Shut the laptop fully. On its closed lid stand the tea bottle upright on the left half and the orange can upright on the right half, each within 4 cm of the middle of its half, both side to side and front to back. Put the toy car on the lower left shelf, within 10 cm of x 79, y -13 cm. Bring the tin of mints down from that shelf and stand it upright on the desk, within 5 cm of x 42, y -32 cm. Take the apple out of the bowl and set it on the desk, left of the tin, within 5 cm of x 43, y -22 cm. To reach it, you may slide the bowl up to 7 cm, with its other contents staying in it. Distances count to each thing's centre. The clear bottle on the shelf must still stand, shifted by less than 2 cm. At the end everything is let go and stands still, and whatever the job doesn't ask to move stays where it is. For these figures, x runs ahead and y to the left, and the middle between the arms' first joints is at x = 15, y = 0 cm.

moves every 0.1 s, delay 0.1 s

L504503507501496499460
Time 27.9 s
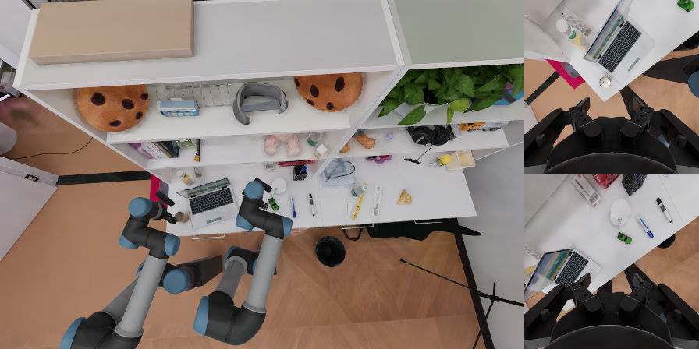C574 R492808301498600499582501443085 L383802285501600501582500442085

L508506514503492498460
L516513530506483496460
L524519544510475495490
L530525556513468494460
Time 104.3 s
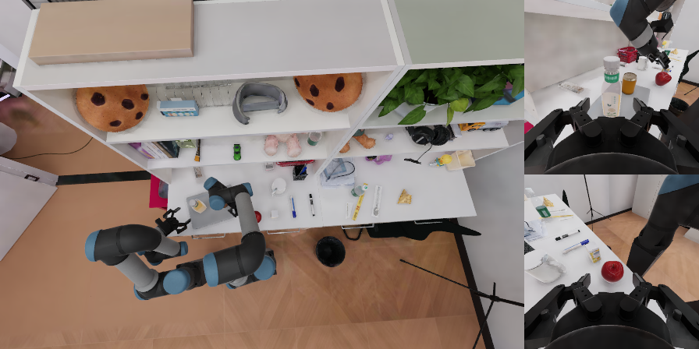C574 R480855296564566460447500415085 L391849293564541565572500430085

hold
hold
hold
hold
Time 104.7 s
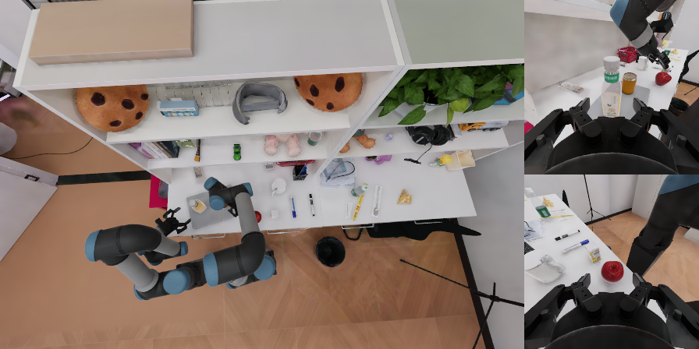C574 R480855296564566460447500415085 L391849293564541565572500430085

hold
hold
hold
hold
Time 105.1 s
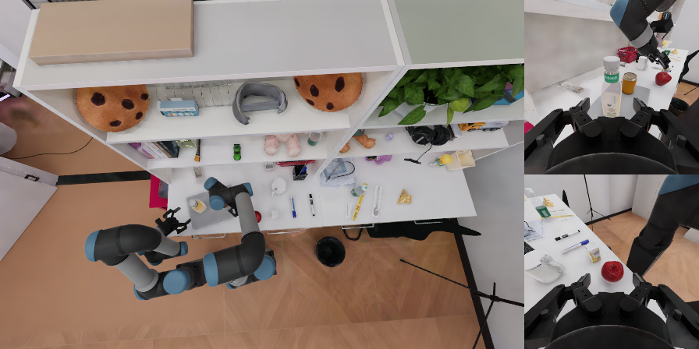C574 R480855296564566460447500415085 L391849293564541565572500430085

hold
hold
hold
hold
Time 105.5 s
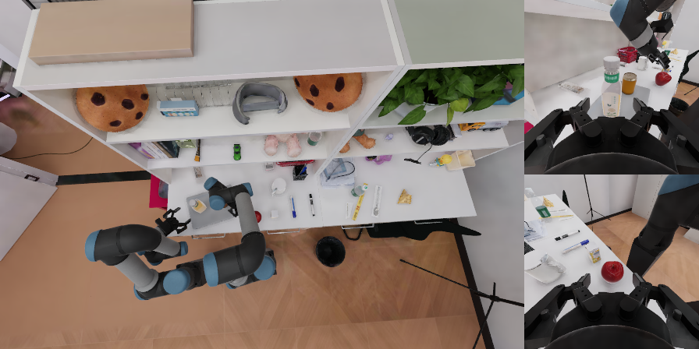C574 R480855296564566460447500415085 L391849293564541565572500430085

done
